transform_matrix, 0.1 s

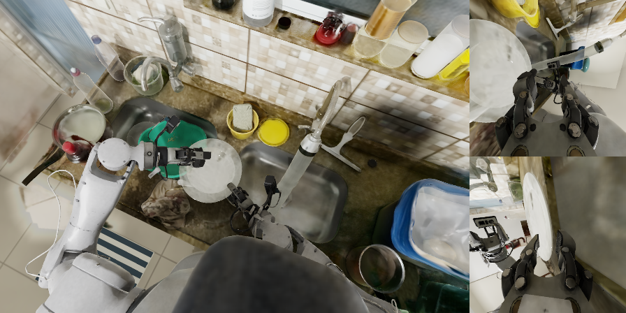R 350 131 28, 45 79 -41, -18 -37 -91, 33. L 380 231 155, 49 -78 -38, 2 -43 91, 40. Camera 175 41 872, 32 14 -94, 41 -91 0
right matrix: 0.873 -0.175 0.455 0.350 -0.487 -0.373 0.790 0.131 0.031 -0.911 -0.411 0.028; gripper: 0.033
left matrix: 0.870 0.017 0.493 0.380 0.452 -0.425 -0.784 0.231 0.196 0.905 -0.377 0.155; gripper: 0.040

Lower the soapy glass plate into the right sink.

right matrix: 0.873 -0.174 0.455 0.353 -0.486 -0.376 0.789 0.136 0.034 -0.910 -0.412 0.028; gripper: 0.028
left matrix: 0.871 0.017 0.492 0.380 0.451 -0.426 -0.784 0.231 0.196 0.905 -0.378 0.155
